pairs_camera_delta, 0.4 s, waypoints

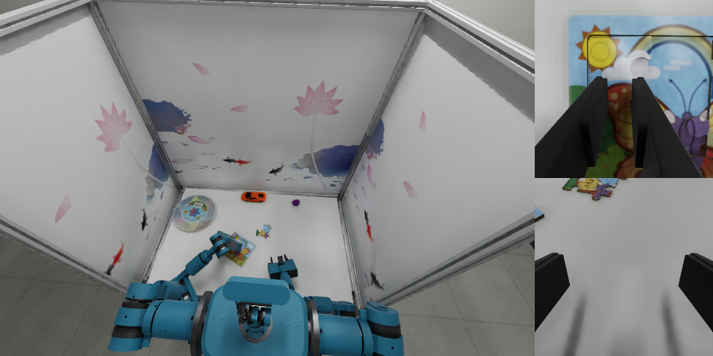R 62 457 1234, -14 -18 97, 99 -12 12, 72. L -197 396 1336, 19 35 92, 85 41 -33, 15. Camera 1294, 1 -65 -76

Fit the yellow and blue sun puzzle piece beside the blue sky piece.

R: position x=+0 y=+0 z=+0 | L: position x=+0 y=-2 z=-2 grip=+6
